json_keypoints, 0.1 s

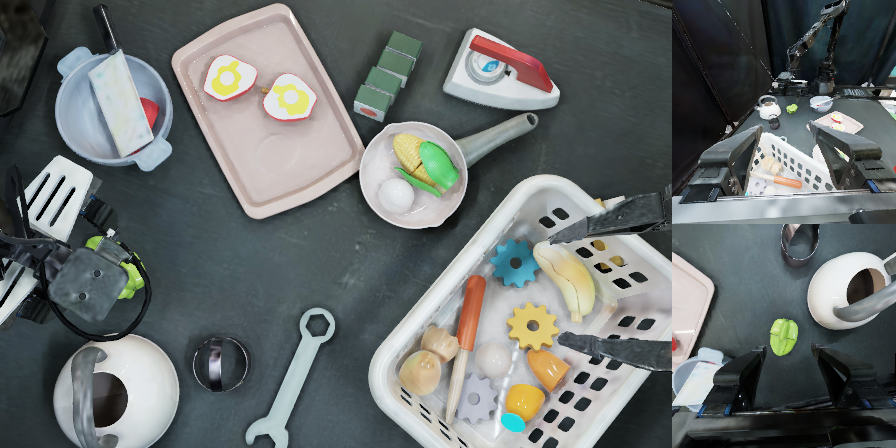R 177 -218 79, 8 27 -96, 98 -21 2, 61. L 83 179 251, 31 -95 -10, -95 -30 -8, 62. Camera 161 27 756, -14 -4 -99, -30 95 0
{"right": {"points": [167.7, -250.6, 194.4, 137.6, -209.3, 78.5, 216.9, -226.5, 80.2]}, "left": {"points": [46.5, 292.8, 263.3, 44.6, 166.9, 248.4, 122.3, 191.6, 254.5]}}

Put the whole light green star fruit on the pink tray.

{"right": {"points": [168.1, -252.1, 186.8, 135.7, -211.8, 71.0, 216.0, -229.6, 71.5]}, "left": {"points": [46.4, 292.8, 263.6, 44.6, 166.9, 248.3, 122.3, 191.6, 254.5]}}
